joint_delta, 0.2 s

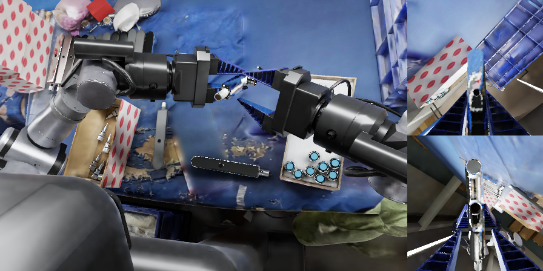R joints -9 -94 32 -128 -26 -22 87, 349 -121 199, 52 81 -26, -72 25 -65, 52. L joints -52 39 -37 -106 85 51 -14, 378 -113 170, 14 -86 -49, 71 -26 65, 29. Camera 143 -204 707, 21 30 -93, 6 -96 -29

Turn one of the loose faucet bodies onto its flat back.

R486507508500507508507499 L500500500500500500500471
